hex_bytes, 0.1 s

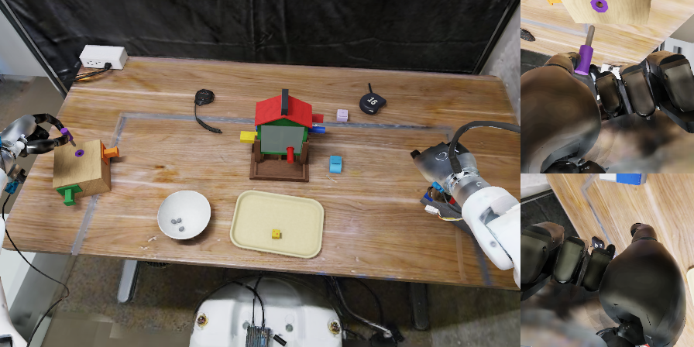R 360 661 385, 23 93 27, 11 26 -96, 36, tips 3 -135 244, 3 -180 245, 13 -139 144, 30 -147 140, 45 -146 122. L -498 734 561, 48 74 47, -69 -2 72, 13, tips -36 148 234, -38 171 236, -17 145 149, 0 151 138, 18 158 128. Camera 900, 0 86 52, 100 0 0

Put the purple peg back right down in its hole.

8008008008008008009F080080080080080080080080080080080080080080080081F7F881D7FF7FD7F5FFF800800800800800800800800800800800800800800800
